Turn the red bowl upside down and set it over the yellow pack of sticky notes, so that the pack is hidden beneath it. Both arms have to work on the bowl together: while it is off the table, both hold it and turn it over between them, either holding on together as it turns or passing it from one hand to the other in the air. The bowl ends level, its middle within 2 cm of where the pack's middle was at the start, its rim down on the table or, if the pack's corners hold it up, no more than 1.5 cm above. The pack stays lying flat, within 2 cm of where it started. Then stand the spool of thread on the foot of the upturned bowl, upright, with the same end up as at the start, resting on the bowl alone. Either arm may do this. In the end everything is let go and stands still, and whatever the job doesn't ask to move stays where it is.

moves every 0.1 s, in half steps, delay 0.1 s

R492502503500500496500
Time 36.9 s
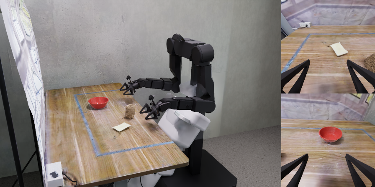C520 R467677745412536468466498594099e576676795 L508679635413536467465501594099e625675666

R487504505497500492500
R467500510495502487492
R447500516494504483492
R426500526492504479486
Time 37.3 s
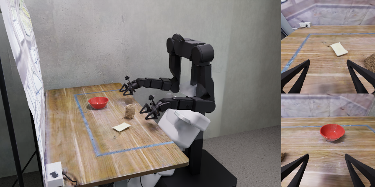C520 R463678744416543466465506594091e571675794 L508679635413536467465501594099e625675666

R421506531491504471491
R439506531498506480495
R439504527496506482491
R438516525491504471490
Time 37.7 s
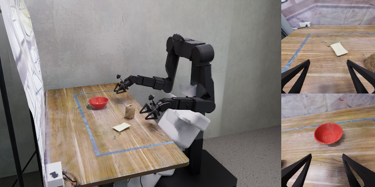C520 R453679746425555464467517593078e557674793 L508679635413536467465501594099e625675666

R439510529494506479495
R431498532494506481491
R435514527491504469491
R439510529495506476494
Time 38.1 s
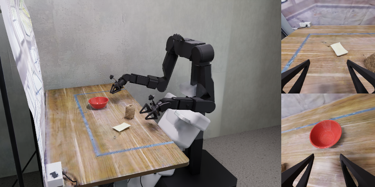C520 R442682749437567461473529592062e545670791 L508679635413536467465501594099e625675666

R439500531494506483491
R452512523494504479491
R449516528495506476495
R460502522495504487500
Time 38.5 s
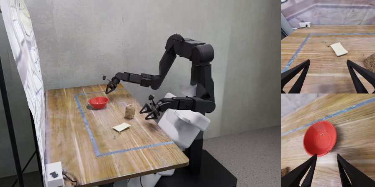C520 R432682752446573459479535591053e534666791 L508679635413536467465501594099e625675666

R468502522497504488494
R476510521496504486494
R472504517497504490500
R474498517497504492500
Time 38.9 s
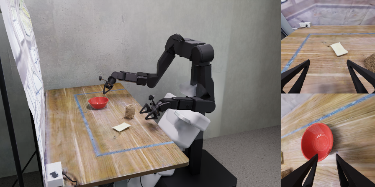C520 R428683753451576458483539590047e527662790 L508679635413536467465501594099e625675666

R480500516497504492500
R484500516497504494500
R484500516497502494500
R480498516497502494500
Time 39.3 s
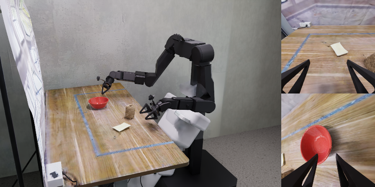C520 R426684753454578457485541590047e524660790 L508679635413536467465501594099e625675666

R480498518499504494500
R485496514
R493498511
R495498511
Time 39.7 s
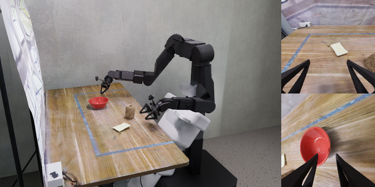C520 R424684754456578457486542590047e522658790 L508679635413536467465501594099e625675666

R495498511
R495498511
R495496511
R495496509
R496498502
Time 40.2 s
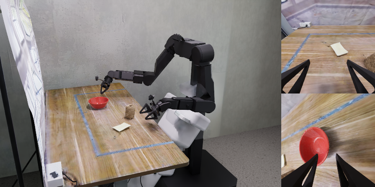C520 R423684756455579457487542590047e521658790 L508679635413536467465501594099e625675666

hold
hold
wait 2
R495510494
R489520491
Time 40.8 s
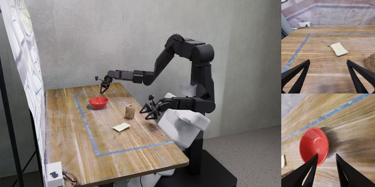C520 R423684756455579457488542590047e520657790 L508679635413536467465501594099e625675666

R482532482
R479536478
R485536475
R496528478
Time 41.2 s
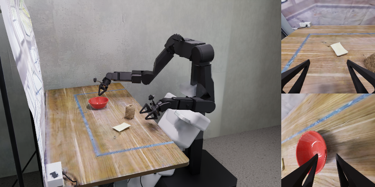C520 R418689754454578457489543590047e518655789 L508679635413536467465501594099e625675666

R498526480
R494520481
R496518478
R496516478
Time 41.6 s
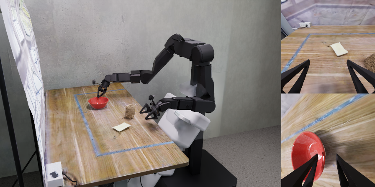C520 R416692753455578457489543590047e515653788 L508679635413536467465501594099e625675666

R498518480
R500516480
R500514480
R500512478
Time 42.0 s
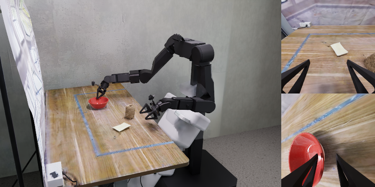C520 R415695753455578457489543590047e514652788 L508679635413536467465501594099e625675666

R502508480500496500460
R504504481500496500460
R504504483500496500467
R504504483500496500488
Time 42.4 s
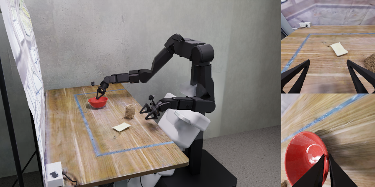C520 R414694752454578457488543590009e513651788 L508679635413536467465501594099e625675666

R508510485502498498491
R507508487500498498491
R507508487500498498491
R507508489
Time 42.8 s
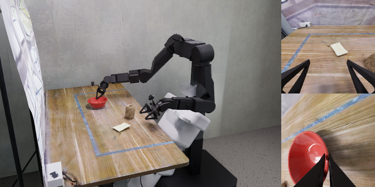C520 R414694751454578457488542590009e513651787 L508679635413536467465501594099e625675666

R507508489
R505506491
R504504496
hold
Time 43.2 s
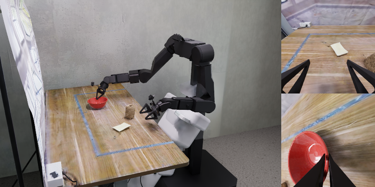C520 R414694750454578456487543589009e514652787 L508679635413536467465501594099e625675666

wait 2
R500496502500500502491
R500488500499500506491
R502470498496498515491
R504456498494498523491
R507438493492500533491
R506418485488500542491
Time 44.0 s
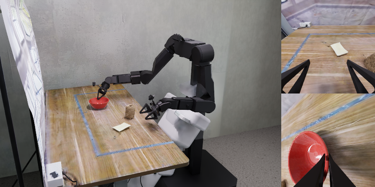C520 R417692748449573454482542589009e519656787 L508679635413536467465501594099e625675666

R515416472487500546491
R524422463485500548491
R534430458487500546491
R538438460487500544491
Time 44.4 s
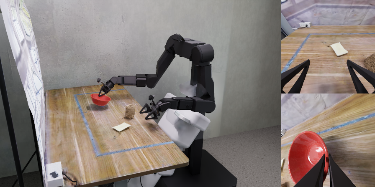C520 R423683739433553448469543585009e530664785 L508679635413536467465501594099e625675666

R538436460487500546491
R538436460489500545491
R542436457489498543491 L496494504498502500500
R545438453489496543491 L491488509496504500500
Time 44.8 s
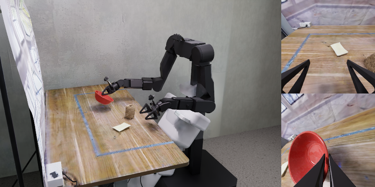C520 R430675729421528445457540581009e540670782 L508679635413536467466501594099e624675666

R543438455489498543491 L480474520490510501493
R544442457491498543491 L471456527486514504493
R542444457490498539491 L461436532483520508487
R540448461490498535491 L459428533479520508491
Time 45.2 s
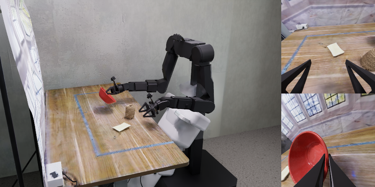C520 R438668719418502443446532578009e547673779 L503674641410534473474508596088e622675664

R531454472491498529491 L467440528483516506495
R529456475493498527491 L465440532485518506490
R530454477491500531491 L463438534481518506490
R533456472491498529491e505502506 L463434530481518508494
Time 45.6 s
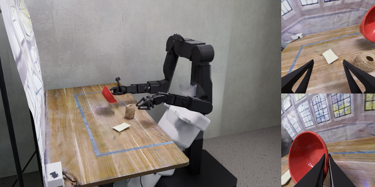C520 R444663712420484443440525576009e550674777 L497666648407530481486519597073e616674659

R535462470491498527491e501500506 L463432534483520508490
R533462472493498531491 L463434534481520506490
R528468479495498527491 L465436532481516506495
R528472477493498525491 L465436532481516506491
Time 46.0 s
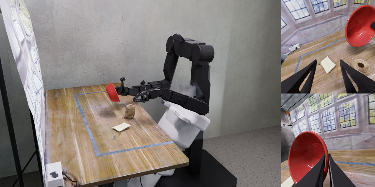C520 R450657705426466442435517574009e551674776 L490655656404526490498529596062e608673654

R527472475493500525491 L469442532483518506491
R523474475494500521491 L472448523485514506495
R515476486494500515491e489496505 L481460514489508505500
R511478493496500515491e485496512 L486468516490508505495
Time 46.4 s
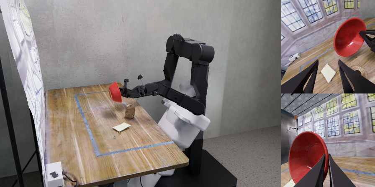C520 R456654699430455444433512574009e551674774 L484647661403523497507538592053e600671650

R511478495498498514491 L489472513492508503495
R503476506500500514491 L487470509492506503500
R499474508498502514491 L489470505492506505500
R499474506497502512491 L491478507494506503500
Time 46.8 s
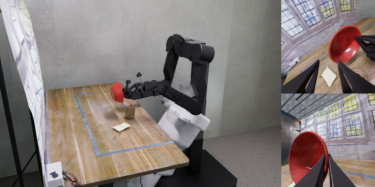C520 R459654697434450444431509572009e550674774 L482644664403523501511542590048e597670648

R496474504497500510491 L494484503494504501500
R496470504497500512491e475492515 L492482503494504503500
R496468502497502512491e473492515 L492480505494504503500
R496470504500500514491 L492482503
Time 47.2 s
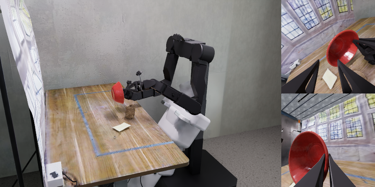C520 R460653694436448444431507572009e549673774 L481642665403522503513544589048e595669647

R491474513499500510491 L494486501
R490476515499502508491 L496490500
R490476515499502508491 L498494500
R490476515499502506491 L498494500
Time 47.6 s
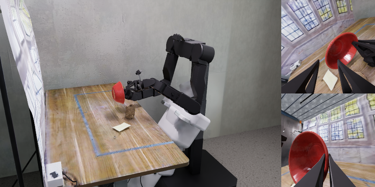C520 R461653694437446444431507572009e548673774 L481641666403522503513545588048e594669646

R490476515499502506491 L498492498
R490474515499500508491 L498492500
R491478513499500506491 L498494498
R493484509
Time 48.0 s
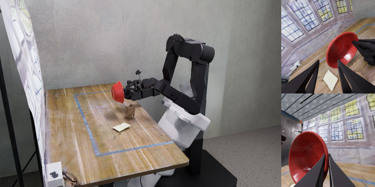C520 R459652696438446444431505572009e547673775 L481641666402522503513545588048e593669646

R500488504
R500492504
R500494502
hold
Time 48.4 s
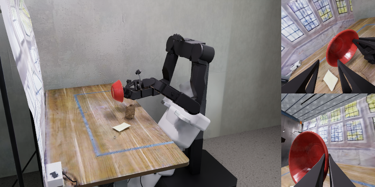C520 R459650696438445444431505572009e546673775 L481641666402522503513545588048e593668646

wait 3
L492502499
L481504496
L467506496502502498500
L459516494
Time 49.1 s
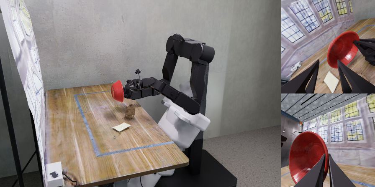C520 R459650696438445444431505572009e546673775 L478639665402521504513546588048e591668645

L461518496
L474518501
L479518506
L479514508
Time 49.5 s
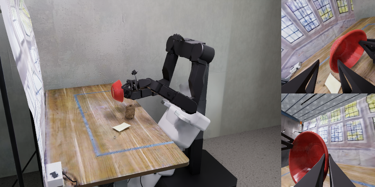C520 R459650696438445444431505572009e546673775 L473641664403522504514546588048e587666644

L477512507
L479512506
L481512506
L485512508
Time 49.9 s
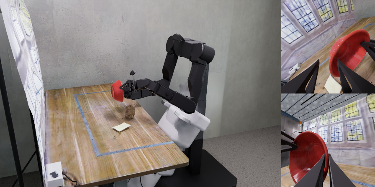C520 R459650696438445444431505572009e546673775 L470642664403522504514546588048e585666645

L487510507
L487510507
L491508507502500498460
L493506507502500498460
